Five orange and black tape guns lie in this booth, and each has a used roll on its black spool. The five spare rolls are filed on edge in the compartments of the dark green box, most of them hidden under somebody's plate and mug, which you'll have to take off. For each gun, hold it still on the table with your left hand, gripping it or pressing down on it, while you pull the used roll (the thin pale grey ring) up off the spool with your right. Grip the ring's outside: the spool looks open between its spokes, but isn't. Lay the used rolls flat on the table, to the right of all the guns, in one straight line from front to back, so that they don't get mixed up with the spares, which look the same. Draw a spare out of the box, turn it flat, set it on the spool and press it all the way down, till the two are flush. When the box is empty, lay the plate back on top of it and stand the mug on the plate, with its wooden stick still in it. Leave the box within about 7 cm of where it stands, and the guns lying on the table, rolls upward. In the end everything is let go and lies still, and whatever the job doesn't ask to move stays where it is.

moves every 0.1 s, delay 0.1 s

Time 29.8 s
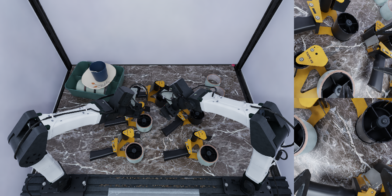C555 R520693365458585533564502577094 L491686360553573543584461462002

R453498476498483500500 L459496500500499499500
R456501477498484500500 L464501498
R462502479498486500500 L471503497500501499500
R468502481498488500500 L478502498
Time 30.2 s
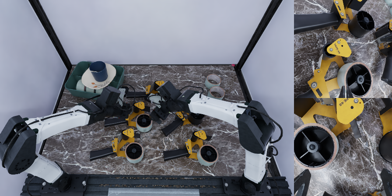C555 R506695361453585526552502585094 L477688361551575543586462466002

R479499485498491499500 L489496499501501497500
R481497487499492500500 L496493500502501496500
R483496487499493500500 L501491501503501496500
R482496487499493500500 L501492501503501496500
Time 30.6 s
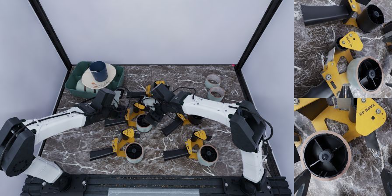C555 R500697359452585523546503589094 L473692360550576542586462467002

R482497486499493500500 L501492501503501497500
R484497487498493500500 L501492502502501497500
R486497487498494500500 L501492502502501497500
R486496488498494500500 L500494502502501497500
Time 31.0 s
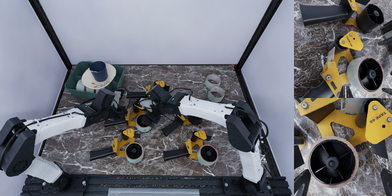C555 R497698358451585521543502590094 L473692360550575542586462466002

R486497487498494500500 L500495501502501497500
R488496488498494500500 L500495501
R491495489498495500500 L500493501
R493494489498496500500 L500492502
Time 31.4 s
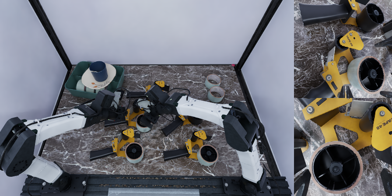C555 R495698357450585519540503591094 L473693360551575543586462465002

R494494490499497500500 L500492502
R494494490499497500500 L500493502
R495494491499497500500 L500493501
R497496494 L501493500
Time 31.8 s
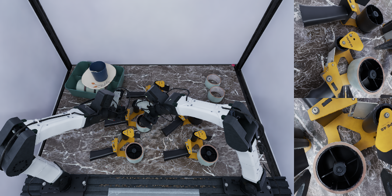C555 R493698356450585518539503592094 L472692361552574543585461465002

R499498498 L501494500
L501497500
hold
hold
